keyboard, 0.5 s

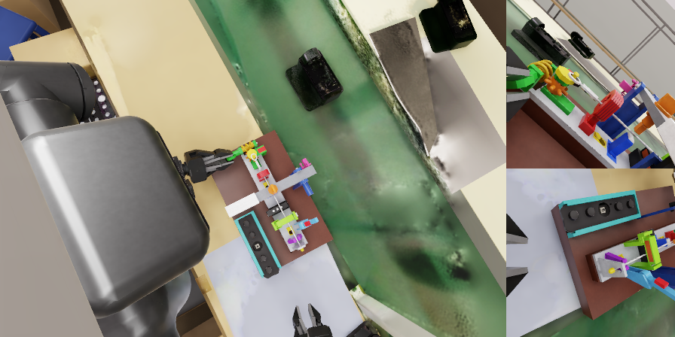R 131 823 -226, -9 81 58, 99 0 15, 25. L -76 880 191, 93 22 31, 8 69 -72, 17. Camera 973, 0 98 18, 100 0 0

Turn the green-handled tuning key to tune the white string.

R> x1 L> a1 i46 e10 j16 x1
